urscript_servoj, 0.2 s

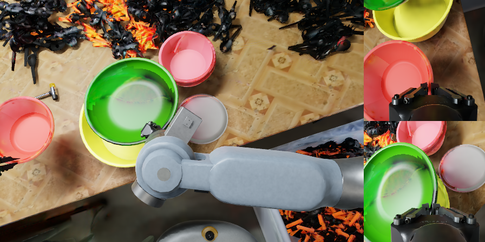R joints 16 78 -56 97 148 29 78, 482 135 192, 40 20 -89, -46 -80 -39, 7. L joints 36 12 14 -93 -24 -4 53, 398 518 187, 31 -21 -93, -95 -17 -28, 7. Camera 328 25 865, 25 7 -96, 1 -100 -7
servoj([0.2760, 1.3663, -0.9715, 1.6990, 2.5775, 0.4975, 1.3624]) # right
rq_move(239) # right
servoj([0.6362, 0.2057, 0.2364, -1.6271, -0.4261, -0.0692, 0.9217]) # left
rq_move(237) # left

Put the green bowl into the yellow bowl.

servoj([0.2911, 1.3897, -0.9896, 1.6876, 2.5834, 0.5160, 1.3486]) # right
rq_move(255) # right
rq_move(255) # left
